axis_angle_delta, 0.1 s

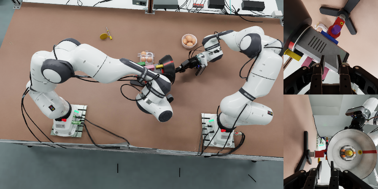R 345 -212 117, -54 83 9, 8 -6 100, 25. L 169 -21 250, 74 21 -64, -58 69 -44, 29. Camera -302 10 1276, 36 1 -93, 6 -100 1

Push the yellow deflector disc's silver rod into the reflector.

right gripper: 2.5
left position: 3.0 3.3 5.3; rotation: -0.79 -0.01 0.61 13.7; gripper: 2.9
